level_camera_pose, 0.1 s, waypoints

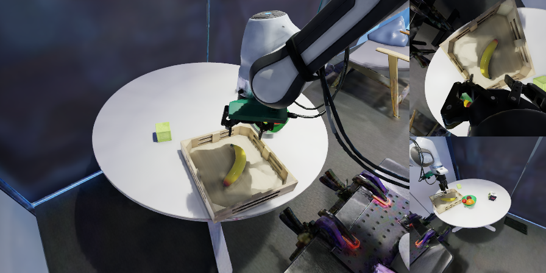R 129 467 476, 1 100 0, -99 1 14, 88. Camera 601, 1 70 71, 100 -1 0
R532617369501600500401501514088

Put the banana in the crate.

done
